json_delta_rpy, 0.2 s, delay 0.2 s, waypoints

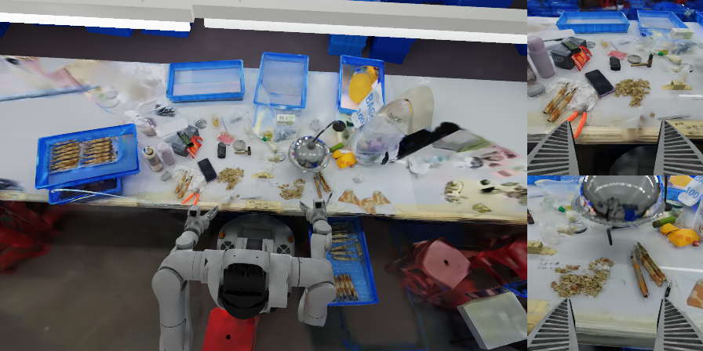R 464 -306 136, 73 2 -69, 8 -100 5, 119. L 366 261 229, 76 -2 -64, 0 -100 3, 118. Camera -146 -40 1609, 46 1 -89, 5 -100 2

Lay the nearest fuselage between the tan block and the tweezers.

{"right": {"position": {"x": 79.1, "y": -41.2, "z": -50.6}, "rotation": {"roll": -1.0, "pitch": 2.6, "yaw": 1.9}}}
